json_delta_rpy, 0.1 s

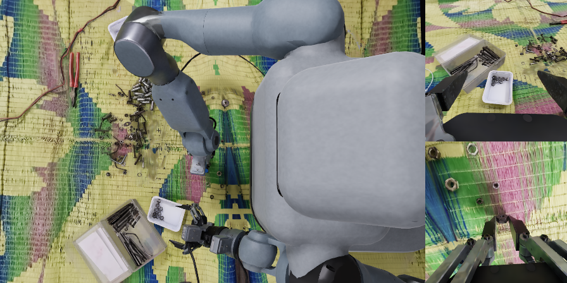R 212 -6 21, 3 12 -99, 99 -15 1, 20. L 292 202 223, 79 -14 -59, -18 -98 -1, 101. Camera 174 20 1358, 0 -6 -100, -100 0 0

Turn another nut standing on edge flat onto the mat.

{"right": {"position": {"x": -0.1, "y": -0.6, "z": -0.1}, "rotation": {"roll": 4.4, "pitch": -0.5, "yaw": -0.2}, "grip": 0.14}}
